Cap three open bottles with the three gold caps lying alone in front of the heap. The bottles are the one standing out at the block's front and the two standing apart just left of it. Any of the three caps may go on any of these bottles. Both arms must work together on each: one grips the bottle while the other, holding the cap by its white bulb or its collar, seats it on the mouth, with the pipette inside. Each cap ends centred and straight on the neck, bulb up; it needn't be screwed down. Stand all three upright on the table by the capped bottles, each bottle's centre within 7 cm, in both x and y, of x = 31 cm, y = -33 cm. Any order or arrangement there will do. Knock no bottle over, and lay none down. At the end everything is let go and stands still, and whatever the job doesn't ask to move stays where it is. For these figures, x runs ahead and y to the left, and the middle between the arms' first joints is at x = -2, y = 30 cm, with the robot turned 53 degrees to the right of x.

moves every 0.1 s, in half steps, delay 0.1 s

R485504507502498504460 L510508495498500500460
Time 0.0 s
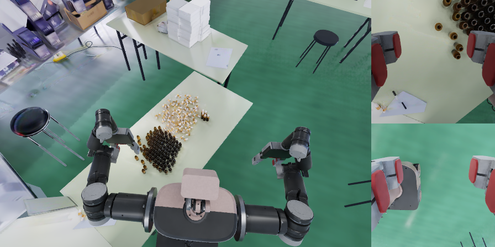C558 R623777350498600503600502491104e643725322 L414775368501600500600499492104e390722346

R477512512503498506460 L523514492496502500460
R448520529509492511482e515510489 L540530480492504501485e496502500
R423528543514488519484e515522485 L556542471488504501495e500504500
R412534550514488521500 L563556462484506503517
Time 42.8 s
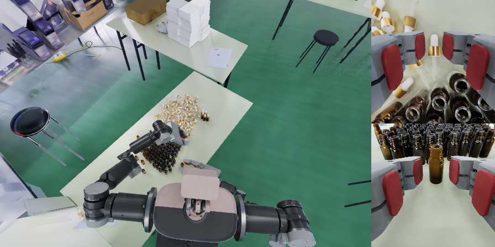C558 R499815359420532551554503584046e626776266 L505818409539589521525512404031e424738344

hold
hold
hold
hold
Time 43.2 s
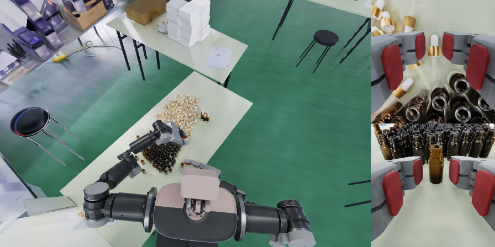C558 R499815359420532551554503584046e626776266 L505818409539589521525512404032e424738344

hold
hold
hold
hold
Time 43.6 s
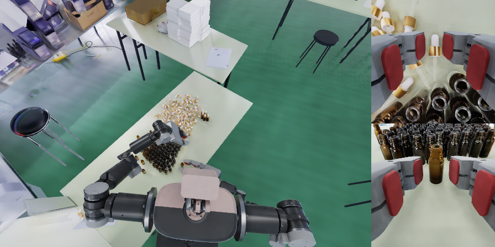C558 R499815359420532551554503584046e626776266 L505818409539589521525512404032e424738344

hold
hold
hold
hold
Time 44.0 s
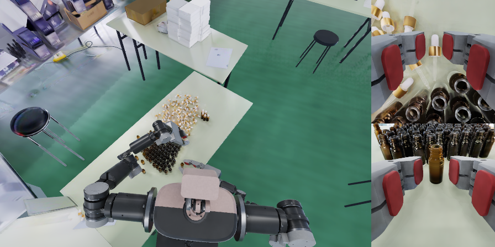C558 R499815359420532551554503584046e626776266 L505818409539589521525512404032e424738344

hold
hold
hold
hold
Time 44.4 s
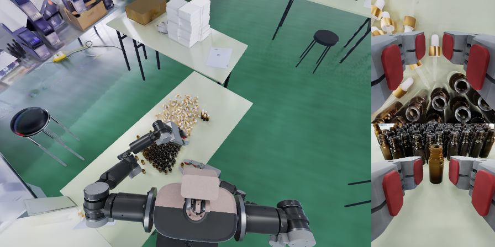C558 R499815359420532551554503584046e626776266 L505818409539589521525512404032e424738344

hold
hold
hold
hold
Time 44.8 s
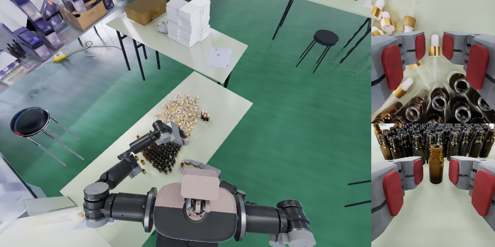C558 R499815359420532551554503584046e626776266 L505818409539589521525512404032e424738344

hold
hold
hold
hold
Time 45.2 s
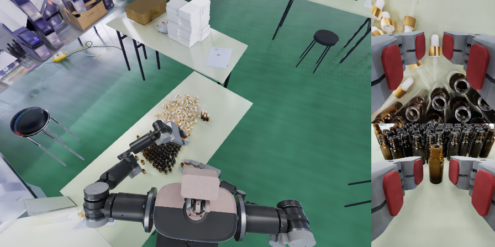C558 R499815359420532551554503584047e626776266 L505818409539589521525512404032e424738344

hold
hold
hold
hold
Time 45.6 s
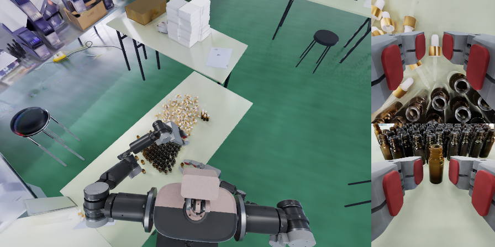C558 R499815359420532551554503584047e626776266 L505818409539589521525512404032e424738344

hold
hold
hold
hold
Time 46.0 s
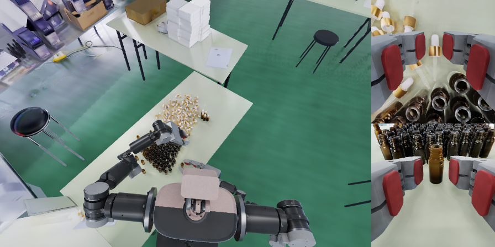C558 R499815359420532551554503584047e626776266 L505818409539589521525512404032e424738344

hold
hold
hold
hold
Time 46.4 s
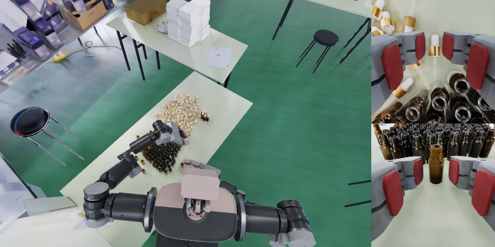C558 R499815359420532551554503584048e626776266 L505818409539589521525512404032e424738344

hold
hold
hold
hold
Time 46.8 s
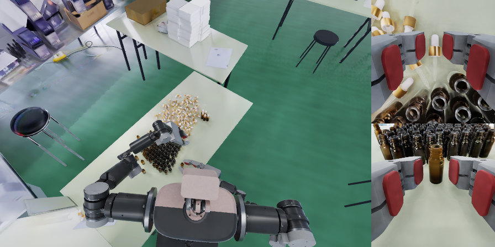C558 R499815359420532551554503584048e626776266 L505818409539589521525512404032e424738344

hold
hold
hold
hold
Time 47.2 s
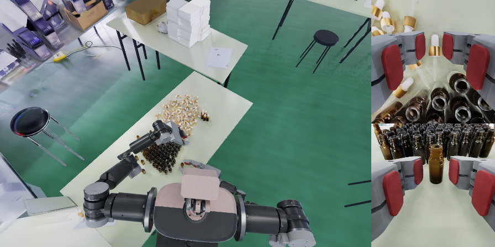C558 R499815359420532551554503584048e626776266 L505818409539589521525512404032e424738344

hold
hold
hold
hold
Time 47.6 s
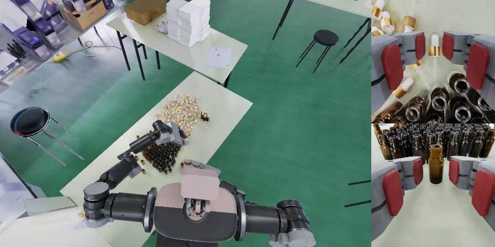C558 R499815359420532551554503584048e626776266 L505818409539589521525512404032e424738344

hold
hold
hold
hold
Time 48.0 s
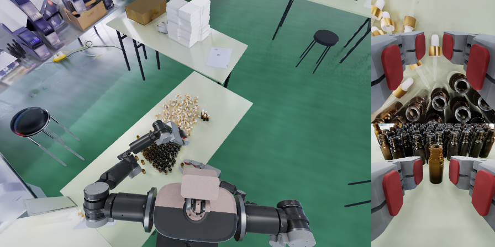C558 R499815359420532551554503584048e626776266 L505818409539589521525512404032e424738344

hold
hold
hold
hold
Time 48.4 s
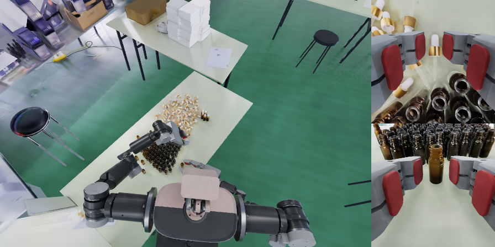C558 R499815359420532551554503584048e626776266 L505818409539589521525512404032e424738344

hold
R500502500500500502477 L500502500500500500487
R500500500500500502478 L500502500500500500487
hold
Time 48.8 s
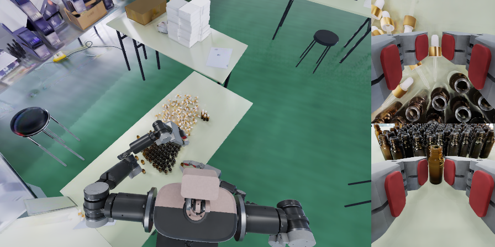C558 R499815359420531551554503584021e626776266 L505818408539590521525512404012e424738344

hold
hold
hold
hold
